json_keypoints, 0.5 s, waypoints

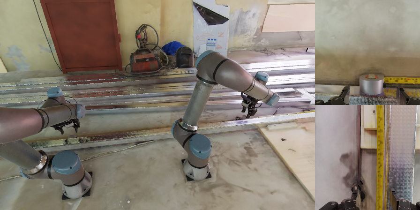R 318 -784 91, 0 6 -100, -100 -1 -1, 56. L 321 408 94, -1 1 -100, 2 -100 -1, 80. Camera -620 -10 1003, 77 -12 -62, -15 -99 0
{"right": {"points": [317.3, -790.6, 211.1, 355.8, -783.5, 91.5, 279.9, -784.3, 91.1]}, "left": {"points": [321.8, 407.0, 213.8, 322.3, 358.4, 93.3, 319.9, 458.1, 94.3]}}

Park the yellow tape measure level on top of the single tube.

{"right": {"points": [317.3, -790.6, 210.9, 355.5, -783.6, 91.2, 280.3, -784.4, 90.9]}, "left": {"points": [322.0, 408.8, 148.4, 322.3, 359.2, 28.3, 320.0, 458.9, 28.5]}}
